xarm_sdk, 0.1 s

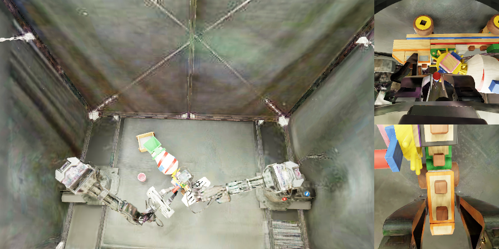R -29 -23 110, 23 21 -95, 71 -70 2, 31. L -40 59 159, 62 -60 -50, 70 71 1, 13. Camera -219 11 1244, 44 0 -90, 3 -100 2
right.set_servo_cartesian([-29.3, -23.3, 109.7, 178.6, -18.1, 45.9])
right.set_gripper_position(501)
left.set_servo_cartesian([-40.1, 58.9, 159.3, 178.3, 60.1, 134.2])
left.set_gripper_position(204)

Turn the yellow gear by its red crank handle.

right.set_servo_cartesian([-31.4, -24.0, 108.5, 178.5, -17.8, 46.1])
right.set_gripper_position(0)
left.set_servo_cartesian([-49.9, 50.8, 150.2, 179.7, 60.0, 135.3])
left.set_gripper_position(0)
